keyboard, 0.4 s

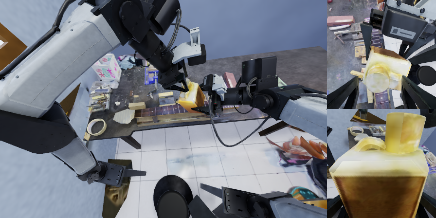R 96 352 248, -85 43 30, 21 -23 95, 81. L 47 270 261, 61 79 -1, -5 3 -100, 59. Camera 564, -7 86 51, 100 8 0

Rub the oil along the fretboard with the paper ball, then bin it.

R> d7 r4 w8 e1 j1 x15 L> a40 r7 w7 k1 q11
